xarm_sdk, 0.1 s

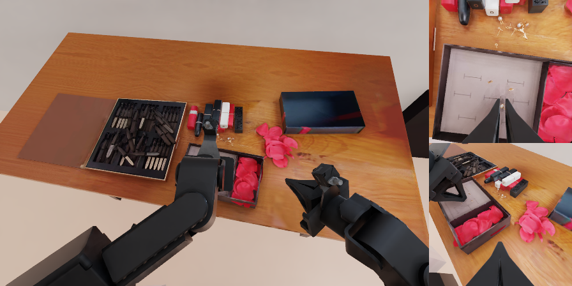R 486 -37 102, 59 65 -48, 74 -67 0, 0. L 510 131 57, 40 2 -92, 5 -100 0, 6. Camera 326 63 557, 45 13 -88, 15 -99 -7
right.set_servo_cartesian([486.1, -37.1, 102.3, 179.6, -61.0, 48.1])
right.set_gripper_position(0)
left.set_servo_cartesian([509.6, 131.0, 56.8, 179.7, -23.3, 3.0])
left.set_gripper_position(53)

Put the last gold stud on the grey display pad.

right.set_servo_cartesian([486.0, -37.1, 102.1, 179.5, -61.0, 48.2])
left.set_servo_cartesian([505.1, 134.1, 49.3, 179.5, -22.4, 3.7])
left.set_gripper_position(23)
